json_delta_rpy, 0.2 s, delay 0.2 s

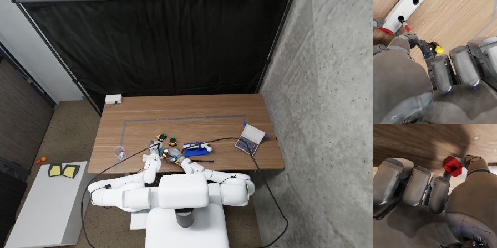R 410 160 14, 0 58 -81, -100 0 0, 26, tips -61 -146 232, -59 -181 233, -30 -144 134, -9 -147 131, 10 -154 123. L 411 189 111, 7 28 -96, 98 18 13, 4, tips -55 161 218, -55 175 221, -30 153 127, -9 155 123, 10 161 115. Camera -190 -2 1392, 54 -2 -84, -5 -100 -1

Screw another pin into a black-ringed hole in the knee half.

{"right": {"grip": 0.00}, "left": {"position": {"x": -0.6, "y": -0.1, "z": -2.7}, "grip": 0.00}}
